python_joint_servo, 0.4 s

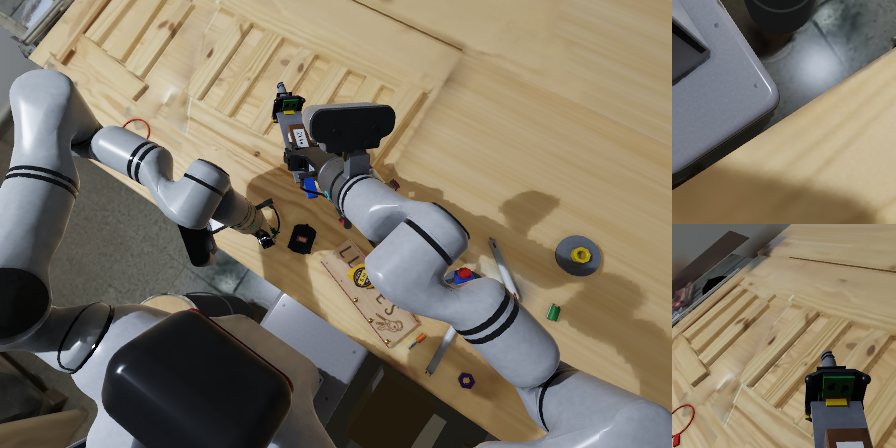R joints 74 81 -120 -97 -100 -55 219, 368 119 246, 26 72 -64, 69 -60 -40, 30. L joints -54 -76 142 117 109 81 -52, 219 169 16, -1 0 -100, 54 84 -1, 18. Camera 228 -95 763, 11 19 -97, 54 -84 -10
right.servo_j([1.289, 1.417, -2.086, -1.686, -1.744, -0.953, 3.816])
right.gripper.move(0.030)
left.servo_j([-0.941, -1.321, 2.484, 2.040, 1.901, 1.419, -0.911])
left.gripper.move(0.018)

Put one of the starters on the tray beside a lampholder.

right.gripper.move(0.000)
left.servo_j([-0.954, -1.299, 2.457, 2.058, 1.869, 1.436, -0.914])
left.gripper.move(0.000)
